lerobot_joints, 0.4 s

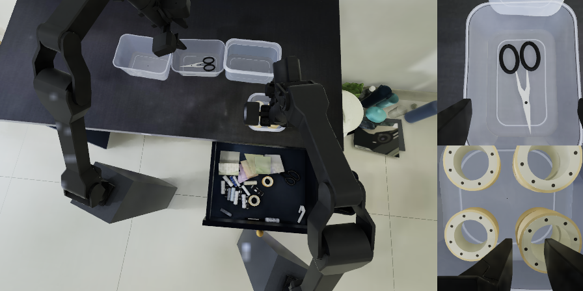R joints 32 130 110 -59 2 9, 416 -63 54, 18 7 -98, 38 -92 1, 19. L joints 3 132 129 -74 25 67, 498 267 144, 24 -42 -88, -91 -41 -6, 63. Camera 148 -13 675, 20 10 -98, 44 -90 0
{"right_j1.pos": 31.5, "right_j2.pos": 129.9, "right_j3.pos": 109.8, "right_j4.pos": -59.4, "right_j5.pos": 1.8, "right_j6.pos": 8.7, "right_grip.pos": 22, "left_j1.pos": 3.3, "left_j2.pos": 131.6, "left_j3.pos": 129.2, "left_j4.pos": -74.0, "left_j5.pos": 25.3, "left_j6.pos": 67.3, "left_grip.pos": 73}

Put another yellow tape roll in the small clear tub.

{"right_j1.pos": 30.7, "right_j2.pos": 108.0, "right_j3.pos": 86.3, "right_j4.pos": -55.0, "right_j5.pos": 2.1, "right_j6.pos": 8.1, "right_grip.pos": 21, "left_j1.pos": 3.3, "left_j2.pos": 131.6, "left_j3.pos": 129.2, "left_j4.pos": -74.0, "left_j5.pos": 25.3, "left_j6.pos": 67.3, "left_grip.pos": 74}
